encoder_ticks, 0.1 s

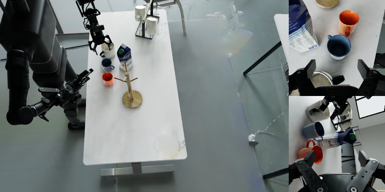R joints 4 -51 24 110 -36 -2 28, 264 -114 184, 60 75 -27, 40 1 92, 88. L joints -72 34 22 -98 100 -11 -2, 320 94 109, 24 -57 -79, -91 -41 2, 88. Camera 562 -919 1443, 1 46 -89, 100 -3 0
2090,1464,2321,3303,1633,2031,2362,88,1227,2440,2294,936,3191,1922,2028,88

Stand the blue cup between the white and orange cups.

2090,1464,2321,3303,1633,2031,2362,89,1221,2609,2293,795,3142,1922,2105,89
